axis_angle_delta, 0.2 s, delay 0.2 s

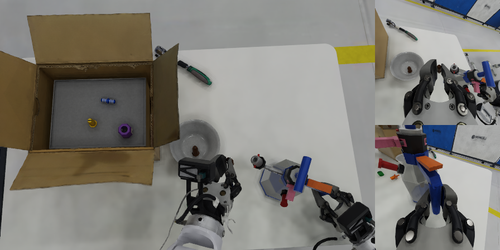R 339 -316 97, 82 56 -10, 57 -82 6, 17. L 403 -78 215, 86 -39 -34, -24 -88 41, 9. Camera 302 16 970, 24 -2 -97, -6 -100 0

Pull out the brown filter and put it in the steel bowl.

right position: 0.0 0.0 0.0; rotation: 0.02 0.62 -0.78 0.1; gripper: 0.0
left position: 2.8 3.2 -9.6; rotation: 0.99 -0.12 0.08 23.2; gripper: 0.6
